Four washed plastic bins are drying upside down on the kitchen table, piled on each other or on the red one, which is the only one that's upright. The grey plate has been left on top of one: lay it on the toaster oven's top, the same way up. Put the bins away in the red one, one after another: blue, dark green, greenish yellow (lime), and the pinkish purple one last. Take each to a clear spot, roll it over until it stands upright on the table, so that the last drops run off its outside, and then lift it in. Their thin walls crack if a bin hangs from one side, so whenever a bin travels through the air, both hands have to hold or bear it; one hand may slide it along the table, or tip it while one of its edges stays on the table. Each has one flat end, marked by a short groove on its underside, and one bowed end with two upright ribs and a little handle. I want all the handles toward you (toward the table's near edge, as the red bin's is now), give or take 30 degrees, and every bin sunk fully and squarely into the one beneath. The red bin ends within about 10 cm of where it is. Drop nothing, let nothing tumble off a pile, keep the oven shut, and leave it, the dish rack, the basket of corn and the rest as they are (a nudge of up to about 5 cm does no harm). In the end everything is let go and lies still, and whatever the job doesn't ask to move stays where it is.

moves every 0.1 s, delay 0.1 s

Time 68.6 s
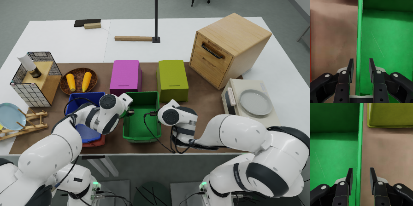C556 R512739396488583554599509508030e593631291 L460740391506594535599491508030e408636270

hold
hold
hold
R501501499500500500470 L499500499501500500470
R501501499500500500470 L499500499501500500470
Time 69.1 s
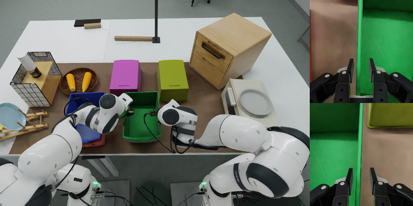C556 R512739396488583555599509508030e594631291 L460740391506594535599491508029e408636270

R501501499500500500471 L499500499501500500472
R501501499500500500486 L500500499501500500487
R500501499500500500490 L501500499500500500490
R500500499500500500490 L501500499500500500490
R501500499500500500490 L501500499500500500490
R501500499
R501500499
R501500499
R501500499
R499494499 L499494500
R497488499 L497488500
R492476499 L492475500
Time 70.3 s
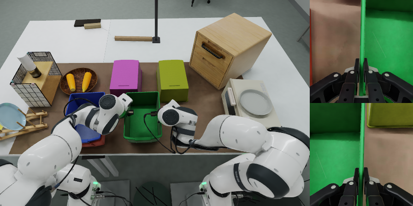C556 R512739396488583555599509508010e594631291 L460740391505594535599491507010e407636269

R487464500500501500490 L487464501501500500490
R481450502 L482450503
R478442503 L478442504501501499490
R473437504 L474437504
R470435505 L470435504
